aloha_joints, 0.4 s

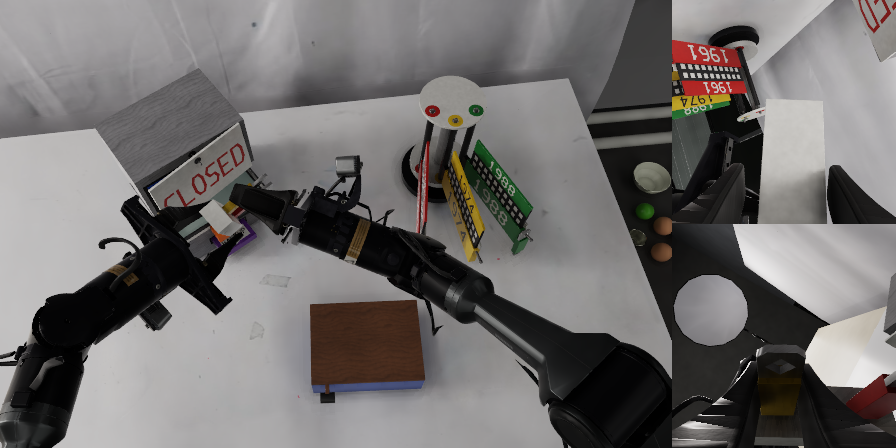R joints 35 105 -71 -42 -49 102, 372 88 353, 42 89 19, 47 -4 -88, 20. L joints -6 74 -59 -62 36 -87, 355 130 316, 69 -60 -42, 73 59 35, 47. Camera 3 7 944, 47 -3 -88, -11 -99 -2
[-0.108, 1.296, -1.035, -1.079, 0.628, -1.526, 0.47, 0.611, 1.833, -1.240, -0.728, -0.847, 1.772, 0.20]

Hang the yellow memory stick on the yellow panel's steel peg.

[-0.112, 1.300, -1.035, -1.090, 0.613, -1.509, 0.00, 0.611, 1.834, -1.238, -0.728, -0.846, 1.772, 0.00]
